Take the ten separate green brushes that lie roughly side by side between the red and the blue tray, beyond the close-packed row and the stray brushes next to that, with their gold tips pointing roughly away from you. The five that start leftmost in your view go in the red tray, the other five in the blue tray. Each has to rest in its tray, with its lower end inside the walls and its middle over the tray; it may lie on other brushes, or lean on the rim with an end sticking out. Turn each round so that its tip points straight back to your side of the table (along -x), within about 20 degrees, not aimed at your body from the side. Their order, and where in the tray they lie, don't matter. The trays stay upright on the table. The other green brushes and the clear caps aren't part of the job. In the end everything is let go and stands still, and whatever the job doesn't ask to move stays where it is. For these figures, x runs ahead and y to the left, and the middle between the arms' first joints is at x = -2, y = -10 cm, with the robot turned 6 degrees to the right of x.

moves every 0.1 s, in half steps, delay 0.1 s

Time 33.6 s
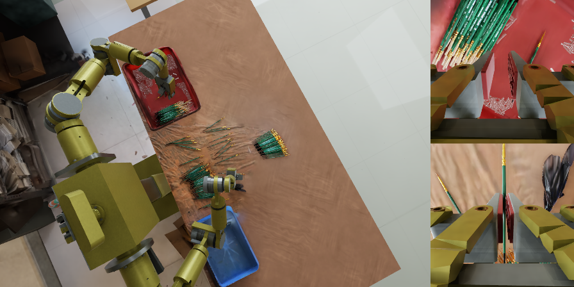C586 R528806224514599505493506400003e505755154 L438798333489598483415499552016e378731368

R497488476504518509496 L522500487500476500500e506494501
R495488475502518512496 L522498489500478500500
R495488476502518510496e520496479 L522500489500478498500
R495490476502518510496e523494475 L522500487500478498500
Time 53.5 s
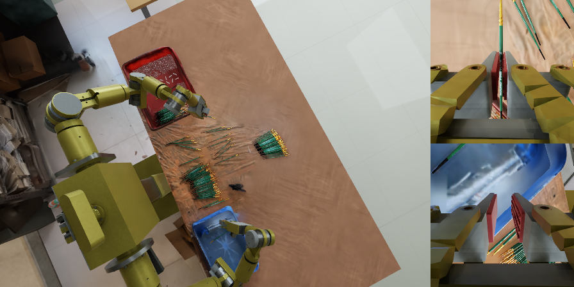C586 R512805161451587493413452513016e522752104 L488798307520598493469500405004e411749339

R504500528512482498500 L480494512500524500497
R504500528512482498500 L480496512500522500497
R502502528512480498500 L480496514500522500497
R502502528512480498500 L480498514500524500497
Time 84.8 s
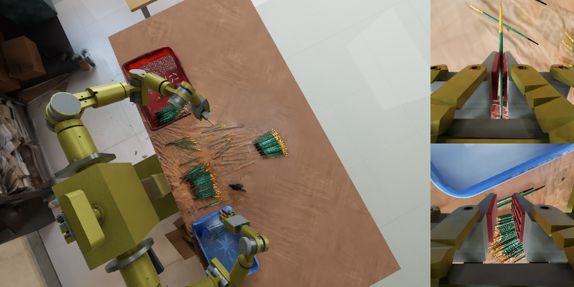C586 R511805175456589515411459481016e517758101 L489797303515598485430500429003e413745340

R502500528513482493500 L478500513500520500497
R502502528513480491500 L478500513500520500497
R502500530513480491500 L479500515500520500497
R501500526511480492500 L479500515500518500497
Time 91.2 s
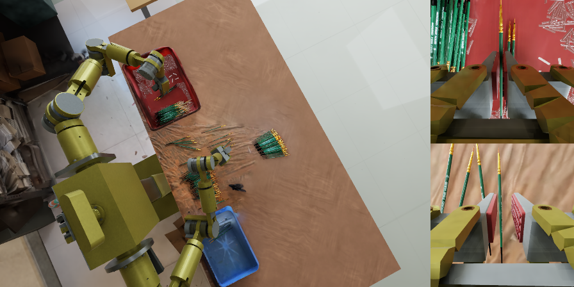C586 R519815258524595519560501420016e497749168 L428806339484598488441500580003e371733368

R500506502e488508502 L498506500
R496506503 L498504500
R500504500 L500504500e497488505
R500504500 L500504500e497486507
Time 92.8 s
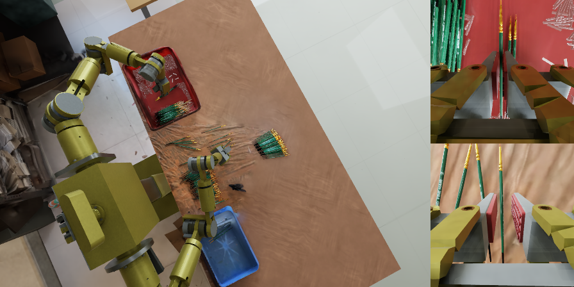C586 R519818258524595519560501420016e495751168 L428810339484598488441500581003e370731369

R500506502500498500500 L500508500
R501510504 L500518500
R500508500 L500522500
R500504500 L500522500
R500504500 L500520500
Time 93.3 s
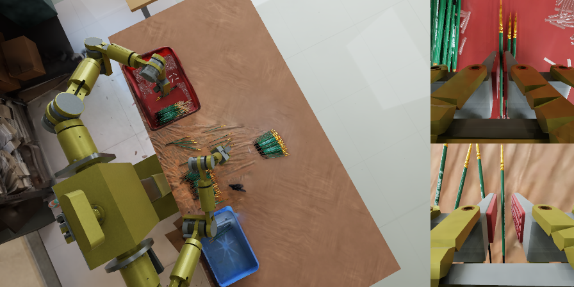C586 R519820259524595519561501421016e495751168 L428813339484598488441500580003e370732369

R500504500 L500522500
R498504500500498500493 L498518498
R500504500500498500493 L498514498
R500502500500500500491 L500506500500502500515
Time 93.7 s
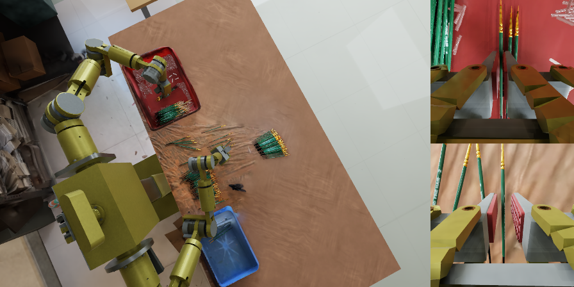C586 R519820259524595519561501421012e495751168 L428817339484598488441500580003e370734368

R500502500 L500502500500502500515
R500502500500500500493 L500496500500500500513
L500490500
R500498500 L500480500
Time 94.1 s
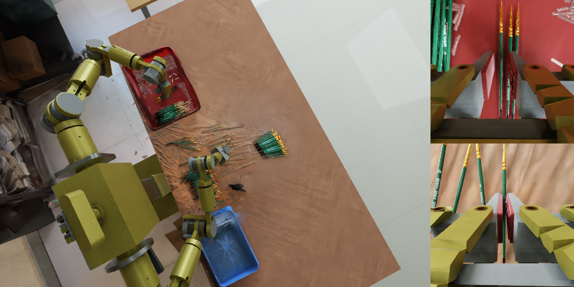C586 R519821259524595520561501421004e495752168 L428817339484598488441500581016e370734368

L500476500
L500484502
R500494500 L500482500
R500488500 L500476500
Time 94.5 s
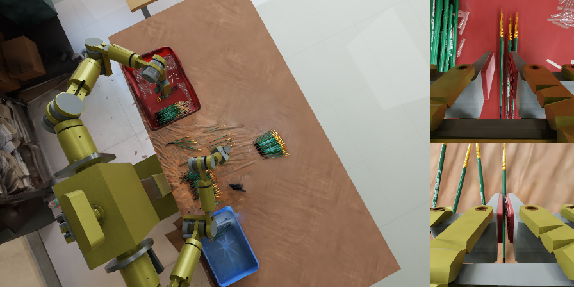C586 R519821259524595520561501421004e495751168 L427814339483598488441500581016e370732369

R500478500 L502472500
R500472500 L502472502
R500470502 L502472502
R500470502 L500472500
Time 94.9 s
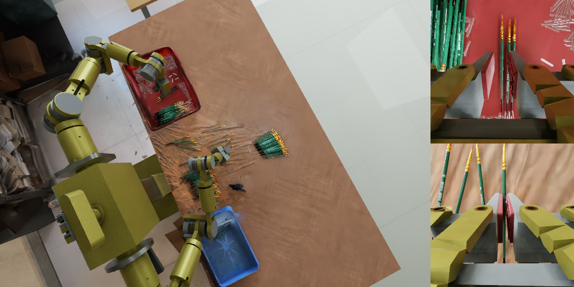C586 R520817259524595519561500421004e496750168 L428808339483598488441500581016e371730369

R498470502 L500472500
R500472500 L502472500
R500482500 L502482502e501482506
R500494502 L500494502e499486504
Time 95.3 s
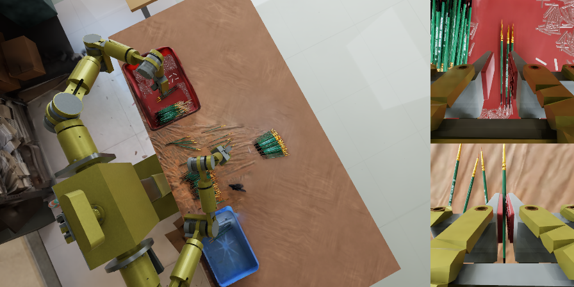C586 R520811259524595519561500421004e497748169 L428802339483598488441500581016e371727370

hold
hold
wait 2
R500494490500502502496 L509498494500498500500
R498486480501504504496 L516494489500494500500
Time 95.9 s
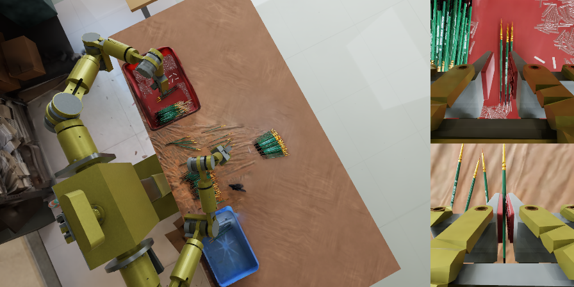C586 R519810259524595520561501421004e498748169 L428801339484598488441500581016e372726371

R497484476503506504496 L518492488500494500500
R498486478503506504496 L518494488500494500500
R498488478502510508496 L518494488500490500500
R497486476504514511496 L518494488500486500500
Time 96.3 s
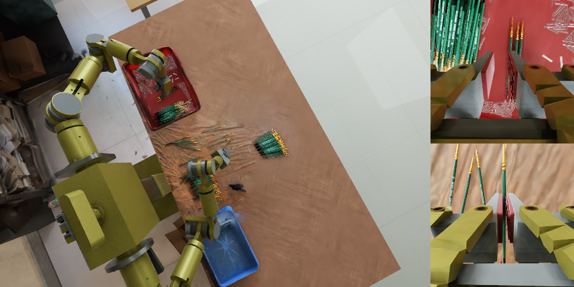C586 R519807254522596520557504418004e499750166 L432800337485598487437500577016e375727370

R498484478504514511496 L520494488500484498500
R499486478504514509496 L518494488500484498500
R498486478504514511496e521498481 L516494489500484500500
R497486476502514512496e527496480 L518494488500484500500
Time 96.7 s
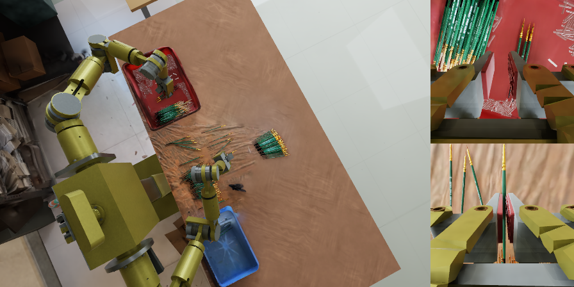C586 R518804249516596521548511413004e500752163 L435799334486598485428500569016e377727369

R503484475502514510496 L520496486500484500500
R499486476504514511496 L520496488500484500500
R497490474502514512496 L520496488500484500500
R497492474502514512496e520500478 L518498488500484500500
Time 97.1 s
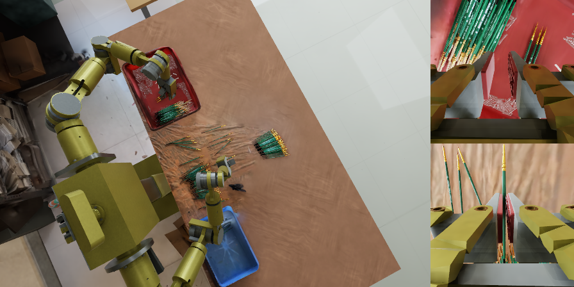C586 R518801244510597522537517408004e503752160 L439798332487598484420500560016e380728368

R497490476502514512496e525498474 L518500488500484500500
R503490473502514510496 L518498488500484500500
R499494474502514510496 L518498488500484500500
R498496472500514510496 L520500488500484500500
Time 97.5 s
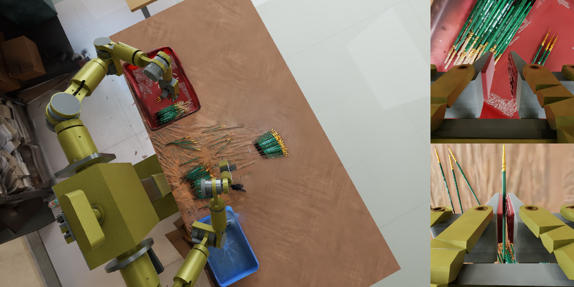C586 R517799239504597523525521405004e506753155 L442798329489598482413500549016e382729367

R496496472500516512496e521498473 L520500486500484500500
R497496474502516512496e526496468 L518500486500484500500
R502496471500514510496 L520500488500484500500
R498498472500514510496 L520500488500484500500
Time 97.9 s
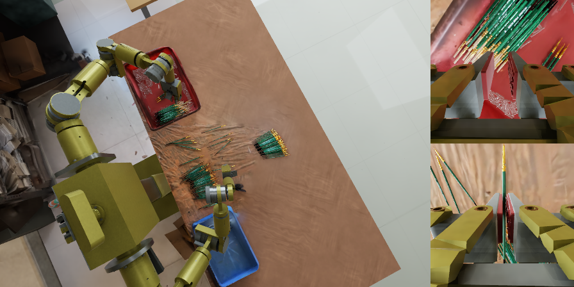C586 R516798233498597523512523403004e509754150 L447798326492598481407500538016e385730366

R498498472500514510496 L518500488500484498500
R498500472499514513496e515502474 L518500488500486498500
R497500474499514513496e517498472 L518500488500484500500
R500498471498514511496 L520500488500484500500
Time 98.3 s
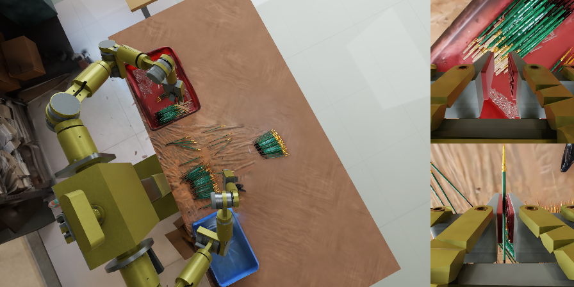C586 R515798227492597523500523403004e510755146 L451798324495598480403501526016e387731365

R498498472498516511496 L518500488500484500500
R498498472500516510496 L518500488500484500500
R496498472500514510496 L518500488500484500500
R496500472498514511496e506504480 L518500488500484500500
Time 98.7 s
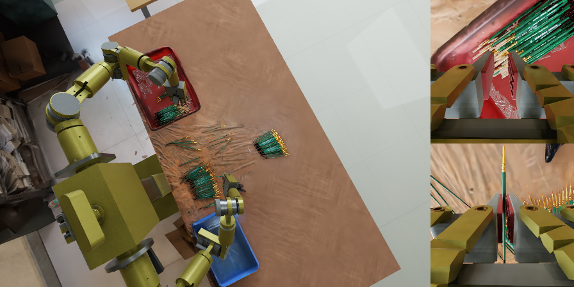C586 R515797221487596524487522403004e511757142 L455798321498598479401501514016e389732364

R496498472496516509496e508502480 L520500488500484500500
R500498471496516509496 L520500486500484500500
R499498474496516511496 L518500486500482500500
R498498472497520513496 L518500488500480500500
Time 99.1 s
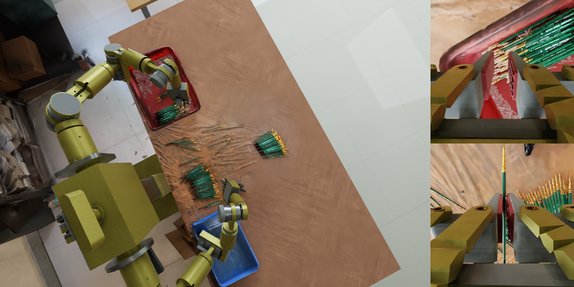C586 R514797214482596523472517406004e511759139 L459798318501598479400500499016e392733362

R496498472497520513496 L518500488500480500500
R496500472495520513496 L518500488500480500500
R497498474494520511496 L520500488500478500500
R497498474494520511496 L520500488500478500500
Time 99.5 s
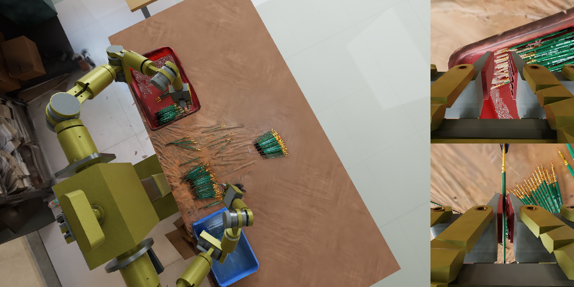C586 R513797209477595523458511410004e510761137 L463797316504598480401500485016e393734361

R496498472494520511496 L518500486500480500500e511518485
R499498474494520511496 L518500486500480500500e511518485
R499498474494520511496 L518500486500478500500
R496498472494522511496 L518500488500480500500
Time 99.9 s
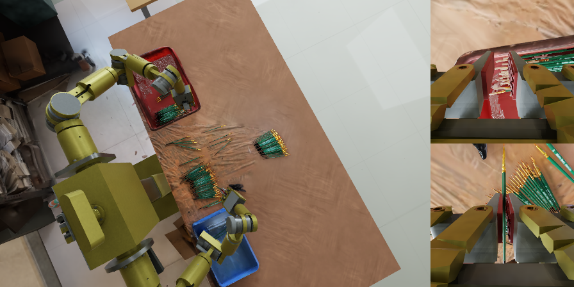C586 R513796203472593522444503417004e509762135 L467798314506598481405500469016e396737359

R496498472492522510496 L520500486500480500500
R497498474492520510496 L518500488500478500500
R497498474492520510496 L518500488500478498500
R499498474492520510496 L518500486500480500500
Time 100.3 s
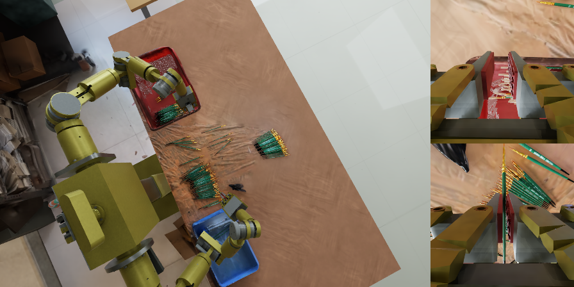C586 R512796197468592521431493428004e507764134 L471797312510598482412500453016e398738356

R499498474492520510496 L518500486500480500500
R497498474492520510496 L520500486500480500500e514518481
R496498472492520510496 L518502488500480500500e514522479
R496498472491520508496e504504481 L518502486500478500500
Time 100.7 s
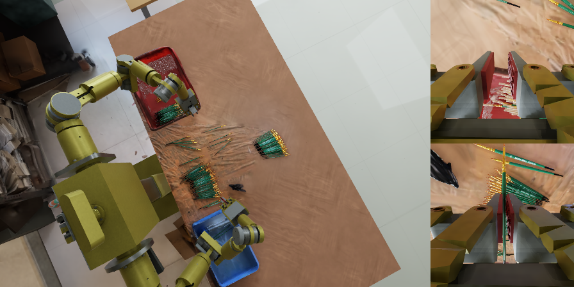C586 R512795191464591520422483440004e506765133 L475798308513598484420501440016e401740353

R497500474489520508496e507502476 L518502486500478500500
R498500472489520508496 L520504486500480500500
R498500472489520508496 L518504486500480500500
R498500472489520508496 L518504486500478500500
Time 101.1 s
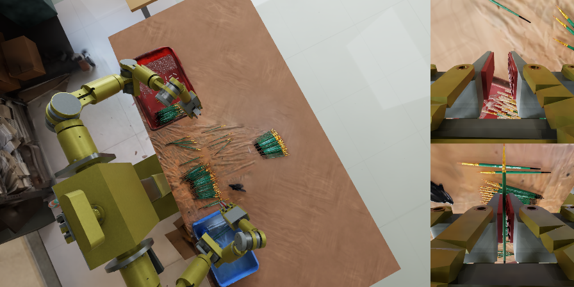C586 R511795186461590519415473454004e506766129 L479798306516598486431501427016e404743350

R497500474489520508496e507500474 L518506488500478498500
R497500474489520508496e512498467 L518506488500480498500e513524473
R500502469487518509496 L516508489500480500500e514526469
R498502470487518509496 L517508484498478500500
